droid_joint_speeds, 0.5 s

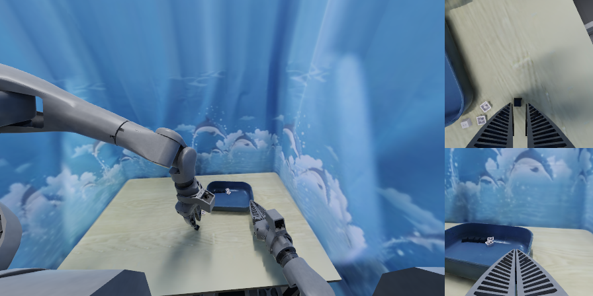R joints -123 -3 -9 -130 -6 -3 4, 270 -110 62, 94 22 -26, 23 -97 0, 0. L joints -43 48 130 -143 -38 56 -36, 186 142 61, 2 -2 -100, -92 40 -3, 21. Base. Camera -120 24 602, 86 1 -51, 0 -100 -1

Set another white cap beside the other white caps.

[0.00, 0.00, 0.00, 0.00, 0.00, 0.00, 0.00, 1.00, -0.04, -0.27, -0.22, 0.39, 0.03, -0.20, -0.32, 0.76, 0.000, 0.000, 0.000]
